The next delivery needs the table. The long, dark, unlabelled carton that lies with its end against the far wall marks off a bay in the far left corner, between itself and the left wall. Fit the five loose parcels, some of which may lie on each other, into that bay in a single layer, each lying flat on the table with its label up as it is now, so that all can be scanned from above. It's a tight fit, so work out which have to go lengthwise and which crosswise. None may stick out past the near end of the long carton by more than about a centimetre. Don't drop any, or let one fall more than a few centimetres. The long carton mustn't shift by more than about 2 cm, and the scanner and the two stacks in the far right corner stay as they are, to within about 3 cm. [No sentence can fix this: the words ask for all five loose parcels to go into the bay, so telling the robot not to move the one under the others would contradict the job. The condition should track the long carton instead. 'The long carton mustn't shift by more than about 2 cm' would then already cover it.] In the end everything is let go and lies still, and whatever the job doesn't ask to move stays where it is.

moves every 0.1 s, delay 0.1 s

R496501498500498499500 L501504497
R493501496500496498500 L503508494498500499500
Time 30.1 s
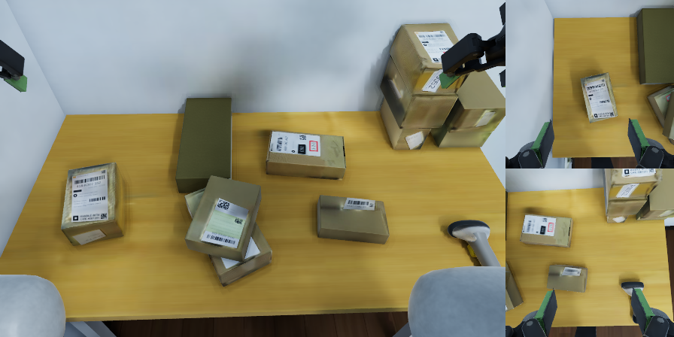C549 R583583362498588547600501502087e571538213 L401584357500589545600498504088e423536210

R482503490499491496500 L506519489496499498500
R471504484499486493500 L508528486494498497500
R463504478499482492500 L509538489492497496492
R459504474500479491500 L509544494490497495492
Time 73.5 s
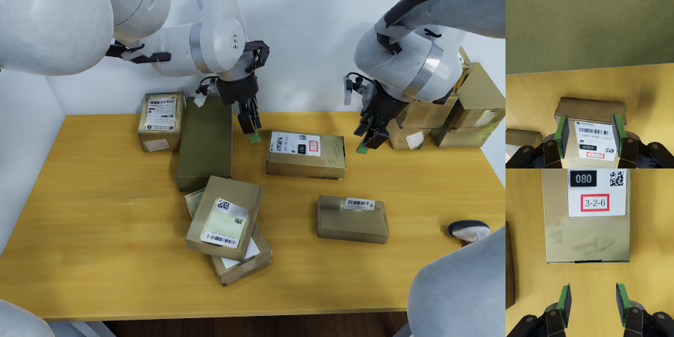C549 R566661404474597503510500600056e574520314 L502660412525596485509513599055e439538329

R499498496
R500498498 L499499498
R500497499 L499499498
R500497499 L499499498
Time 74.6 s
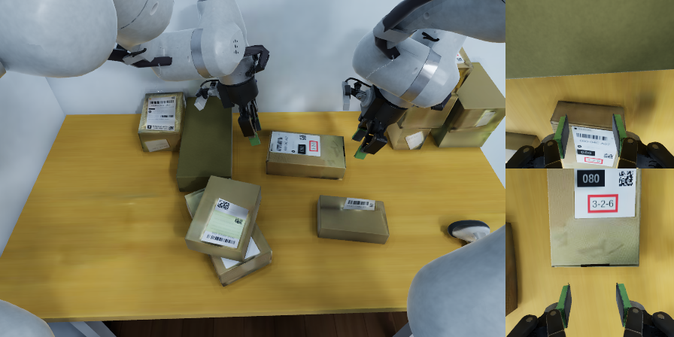C549 R565664402473596502509500600056e574521316 L502664412525596485509513599055e439540330

R495535507 L506531500
R494526508 L508520501
R494514510 L509508503
R493505512 L510501503
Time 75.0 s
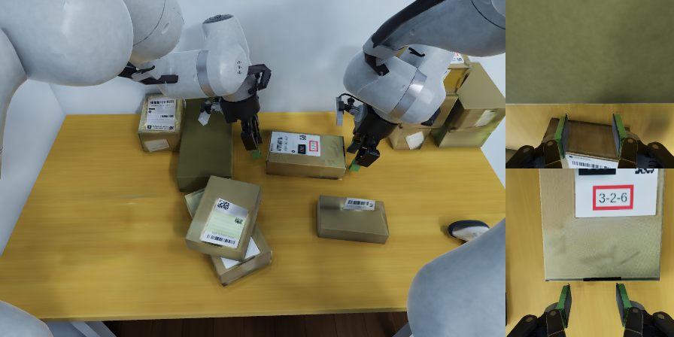C549 R563673401474597501509501600056e574525321 L503673411524596485508514599055e441544333

R492501513 L510498503
R492500513 L509498502
R489500512 L511499501
R487500511501501500500 L513499500500500499500
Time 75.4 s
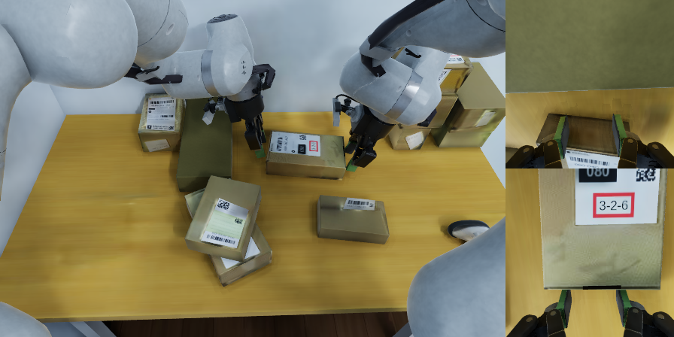C549 R561673402473596501508501600056e574525322 L506673411525596486509513599055e442545333

R485500511 L515499499499500498500
R483499510500501501500 L516499499
R480499510 L519498498499500497500
R476498509 L522497498499500496500
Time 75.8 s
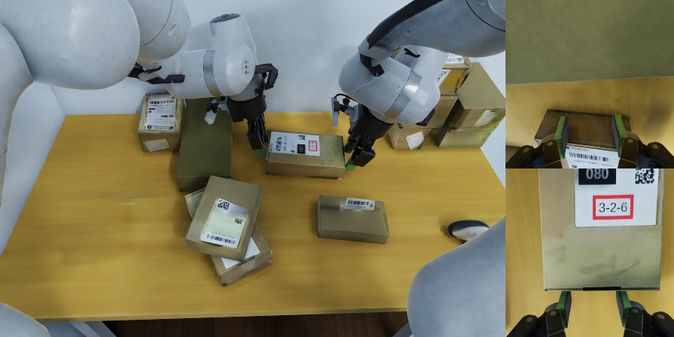C549 R561673402473596502508500600056e574525322 L507672411525596486509512599055e443545333

R475494509 L523492498499500496500
R474491508499501502500 L524488498499500496500
R474483507 L524480498500500496500
R475476505 L524472498500500496500
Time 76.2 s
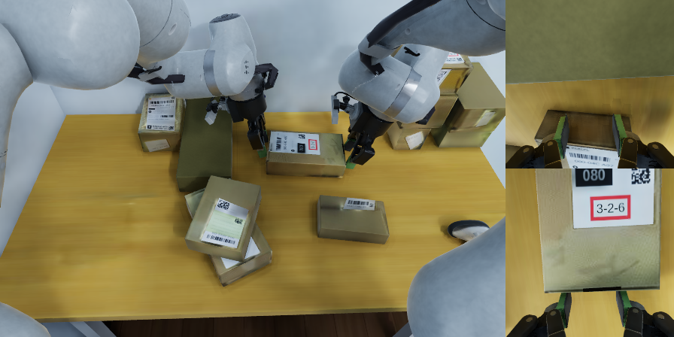C549 R561672403473596503509500600056e574525322 L507672411525596486509512599055e443545333

R475473504 L524469496499501496500
R475472502 L524467494499501496500
R474478500 L523471492499501497500
R474484499 L523477491498500497500
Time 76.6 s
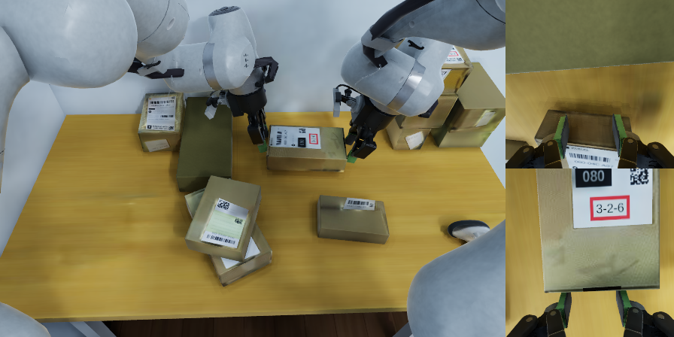C549 R561667405473596504509499600056e574523319 L507668413525596487509511599055e442544332

R474490498 L523482490498500497500
R475493498 L524485490498500497500
R475494498 L524486490498500497500
R475494498 L524486490498500497500
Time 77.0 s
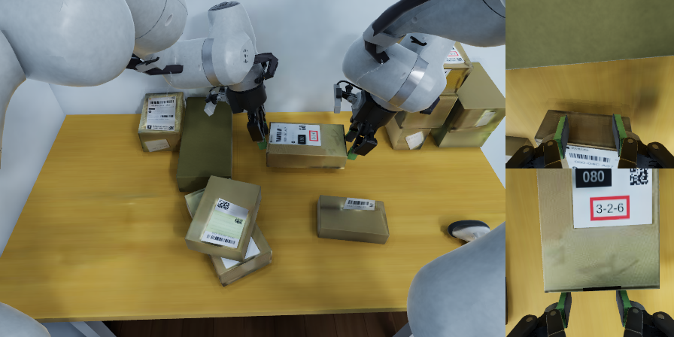C549 R561666405472596504509499600056e574522317 L507667413525596487509512599055e442543331

R475494498 L524486490498500497500
R475494498 L524486490498500497500
R475486498 L524478490498500497500
R476478498 L524470490498500497500
R475463498 L524455489498500497500
R475449497 L523442489498500496500
R467443491498502500500 L516436486498503497500
R459442485498505500500 L508436483498505497500
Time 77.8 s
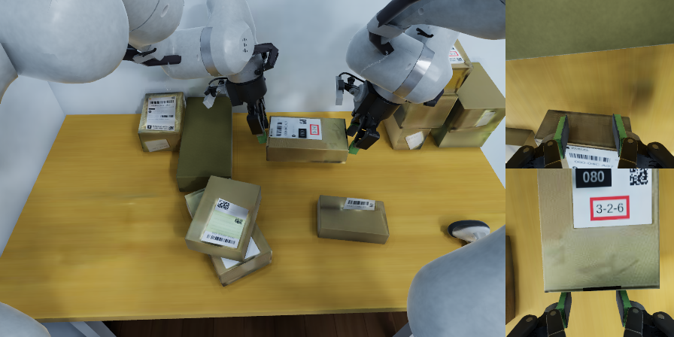C549 R560657405471596504510499600056e573519312 L507658413525596486510512599055e441539329

R450453476498508499500 L499447478498508498500
R442463470499510499500 L492459475498511498500
R440473468499511499500 L490470472498513499500
R438477468499511499500 L488476471498514499500
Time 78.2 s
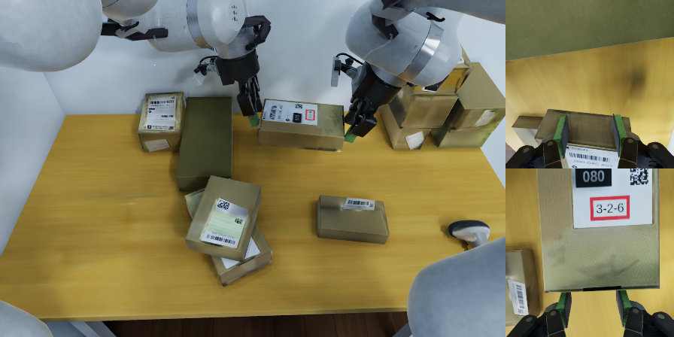C549 R552646399472596505518500598056e570514301 L500646412524596483516513598055e437533324

R437478469500511499500 L487478471498514500500
R437478470501512499500 L486478471498514500500
R436476471502512500500 L485477470498515500500
R435475472503512500500 L484476470498515501500
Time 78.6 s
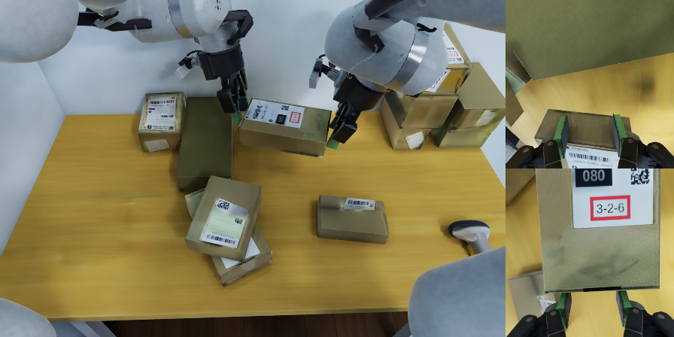C549 R541642390474596507529501596056e567511291 L490642409521596479527515595055e434530321

R435473473503512501500 L484476469499515501500
R447477482503509502500 L493480472499512500500
R447476483503509502500 L493481472499511500500
R445476483504510502500 L491482471499512501500
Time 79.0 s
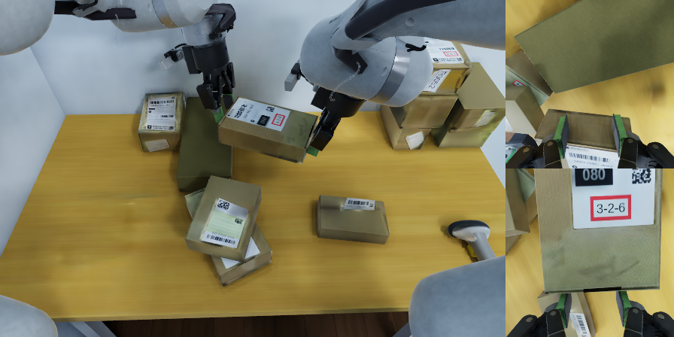C549 R531639383476597509538501593056e565510281 L482638406518596477536516592055e431527318

R439474481504512503500 L486482470498514501500
R446476487504509503500 L491484472498512501500
R444476488505509503500 L489485472498512501500
R442476489505510503500 L486486472498512501500
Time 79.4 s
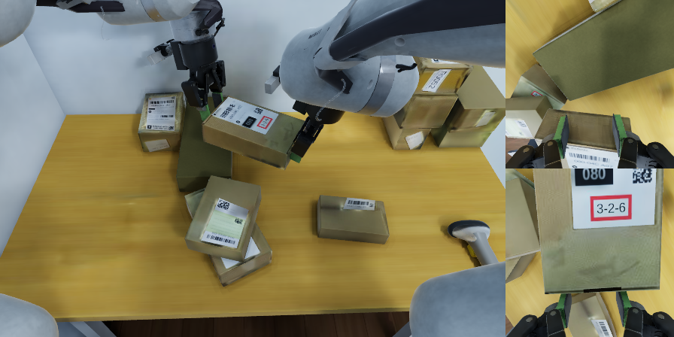C549 R522636376477597511546501589056e563510275 L475635404514596475544517588055e429524316

R436476487505512503500 L481487472498514502500
R445478493505509504500 L488489473497511501500
R443479495505509504500 L486491474497512501500
R441481496505510504500 L484494475497512501500
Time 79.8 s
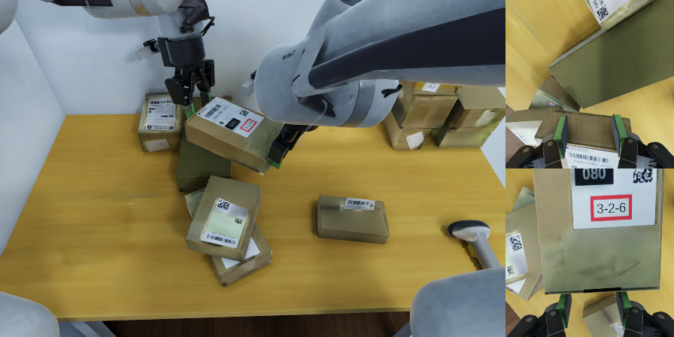C549 R511635371478597513554501584056e561510270 L468634402511596474551517584055e428523314

R434482496505511504500 L478496476498514502500
R443482500506509504500 L483496476497512502500
R441483501506509504500 L481496475497512502500
R439484502505509504500 L479496476497513502500
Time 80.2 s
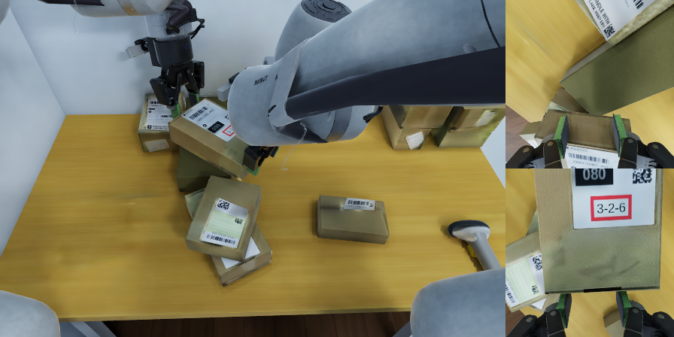C549 R501635366479597516562501578056e560511269 L460634402507596473558518579055e426522313

R433485502505510504500 L474497476497514503500
R441485506504508505500 L478496476497512503500
R439486507503508505500 L475496477497512503500
R437488508503508505500 L473496477498513502500
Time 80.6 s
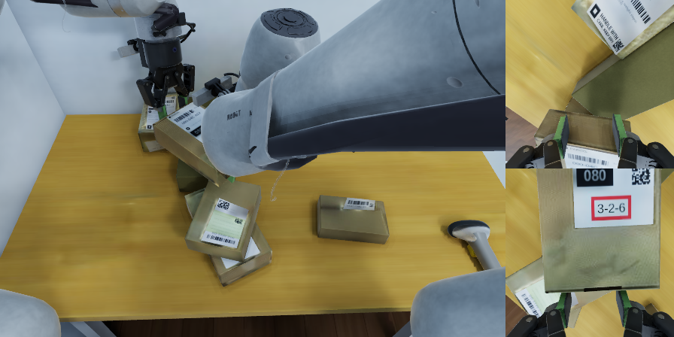C549 R490635361481596519569499573056e557511269 L453636401504596472565519574055e425522313

R432489506502510506500 L468496477498514503500
R440489508502508506500 L474495477498512502500
R439489508502509507500 L473496477498512503500
R438489509502509506500 L471497477498513503500
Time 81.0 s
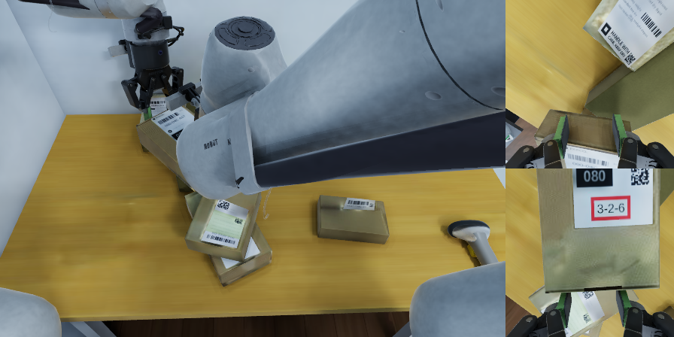C549 R479636358483596521574498567056e555511273 L445636400500596472571520567055e424522312

R432489507502511506500 L466498477498515503500
R442488509501509507500 L473497477498512503500
R441489510500510508500 L471498477498512503500
R441489511500511506500 L469498478498513503500
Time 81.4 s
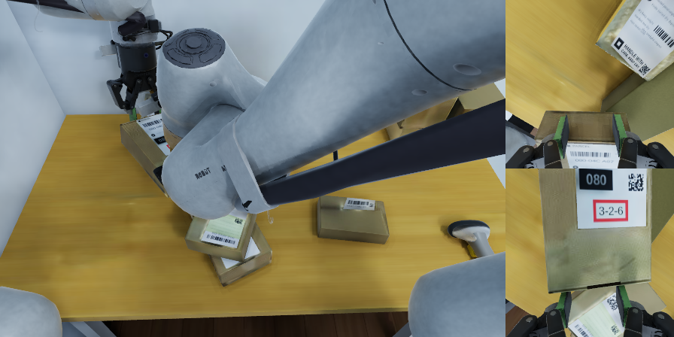C549 R467637355485596524579497561056e554512281 L436637400496596472577521561055e422521312

R436490510500513505500 L466499477498515503500
R432494510499513506500 L462502477498515503500
R431498512499514506500 L461505478498516503500
R432503515499514505500 L461506479499516503500
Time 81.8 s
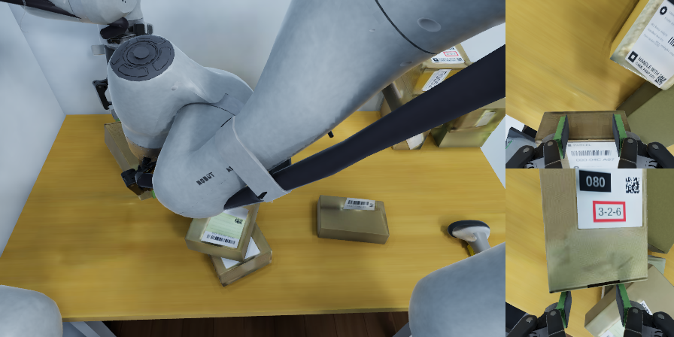C549 R453637353487596526585498552056e552515294 L427639400492596473582522552055e421521312

R448502517500511504500 L472503479498512503500
R450506521500511503500 L473505481498513503500
R450509525502512503500 L472508484498513504500
R445511527503514503500 L469512486498515504500
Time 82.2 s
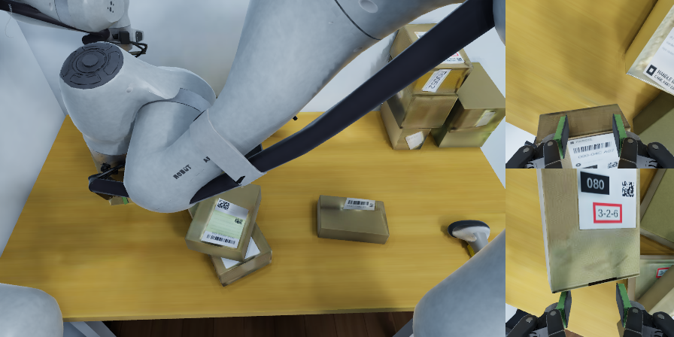C549 R443640351488596523589500546056e548519305 L420641400488596475586522546055e420521312

R453508526504512503500 L474511484497512503500
R451510528504512503500 L474515485496512503500
R450512531505513502500 L472518487496513503500
R446514533505514502500 L469522489496514503500
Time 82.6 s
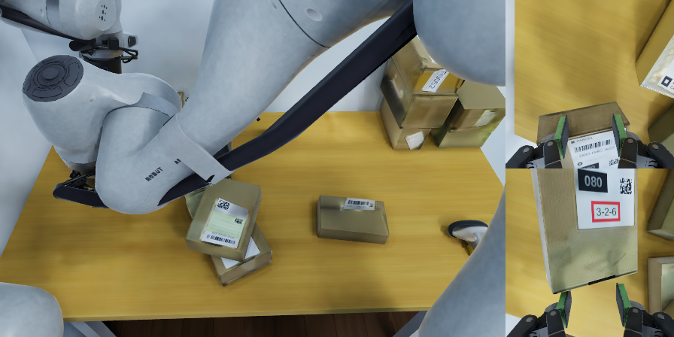C549 R431645351491597524593500537056e539527313 L412644402484596478590523537055e418521312

R454511532505512502500 L475519487496512503500
R451513532505512502500 L473521487496512503500
R450515534506513502500 L472521487496513503500
R446516535507515502500 L469522488496514503500
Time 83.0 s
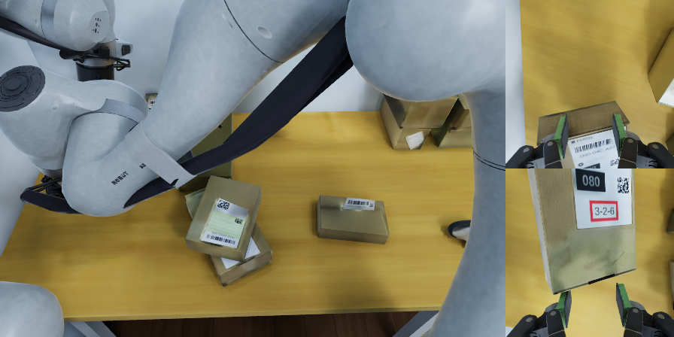C549 R422649352493597523595500530056e531534317 L406649404481596481592524530055e417523315

R455513534507512502500 L474518485495511503500
R453515534507512502500 L473519485495512503500
R453516536508513502500 L472521486496513503500
R449518538508515501500 L468523487496514503500
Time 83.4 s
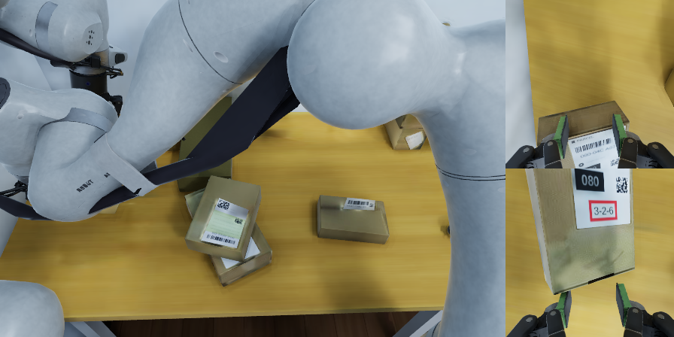C549 R410654353495597523598500521056e521544319 L399654406478596484595525520055e416525317

R458514536508513501500 L474519484496511502500
R457518536508513501500 L473522483495511502500
R457521537508513501500 L473525483495512503500
R465516536509511501500 L478520482495510503500
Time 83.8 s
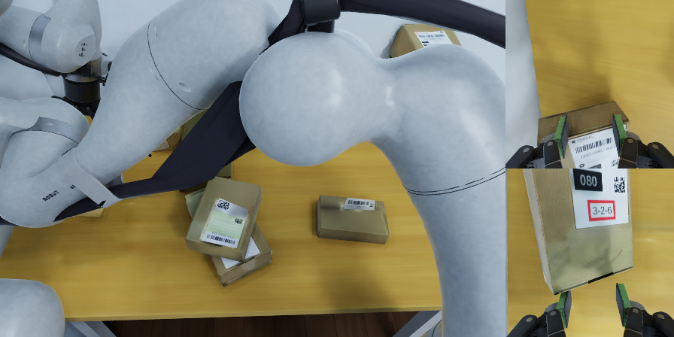C549 R399659355498597524599499512056e512555318 L392659409476596487596526513055e414527320

R472518535509510502500 L482522480495508502500
R479518533509509502500 L486523478494507502500
R486519533508508501500 L489524477494505502500
R491519532508507501500 L491525476494504502500
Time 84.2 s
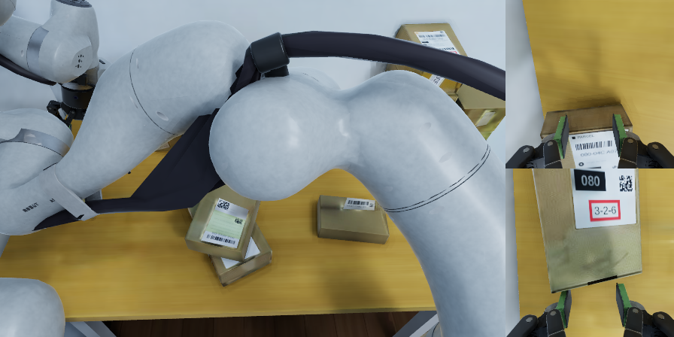C549 R393664356498597524600500509056e507563317 L390663410475596489596526509055e413528322

R500500500500500500500 L500500500500500500500
R500500500500500500500 L500500500
R499497495 L501497502
L500498500
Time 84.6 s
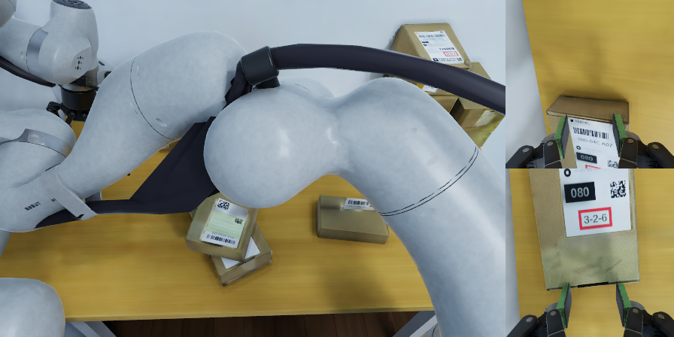C549 R393665359498597524600500507056e506566317 L389663410475596489596526509056e413529322

R503501501
R503501500
R502501500
R502501500
R502501500 L500499501
R502501500 L500498503
R503502496501498499507 L500496508499501500500
R504503492502496499507 L500494513499502500500
R505504489502495499514 L501489512497507499500
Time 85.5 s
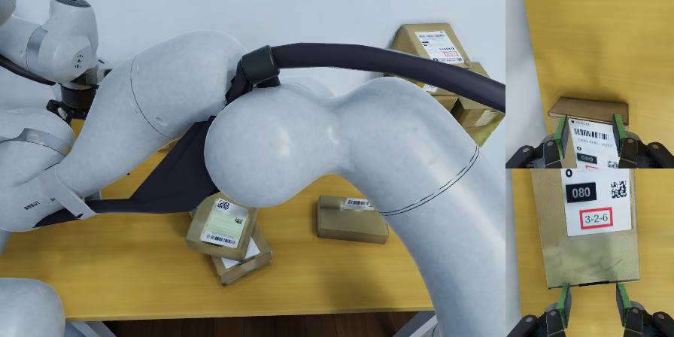C549 R393666358498597524600500508062e506566317 L389662412475596491596526510056e413529322

R504503487503494499508 L503486510495512499500
R502509492503495500507 L506483500493519498505
R501515496503496501500 L510481492493524497505
R499521501503497501500 L513479481492527497507
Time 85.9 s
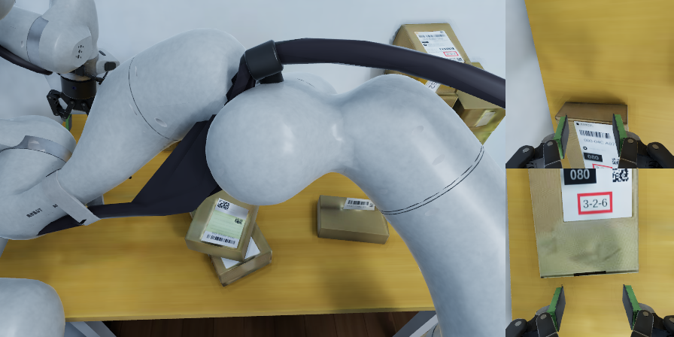C549 R394668354499597523599498512070e506565317 L390659415474596492597525496060e414528321

R499526504504498501500 L513476473492528497500
R497521509505499502500 L513474465492529498505
R494516511505499502500 L512473461492529498500
R490510519508500504500 L512475463492530498505
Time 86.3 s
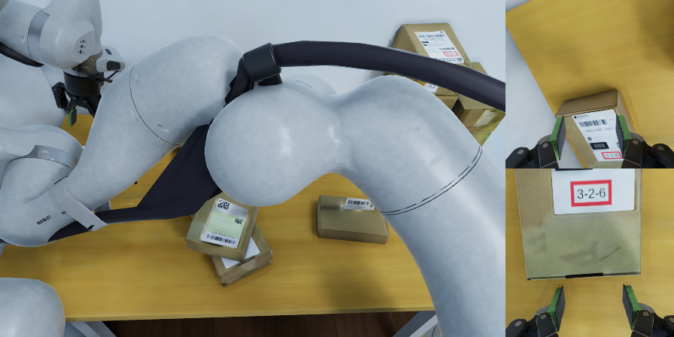C549 R396673355499597523599498512070e506566317 L395654411476597493593521470065e414525317

R488506525510501504500 L513478466492530499500
R484504535513503505500 L515484475493530500505
R481504541514506506500 L518490482493530500500
R477504546516508507500 L518497492493531500506
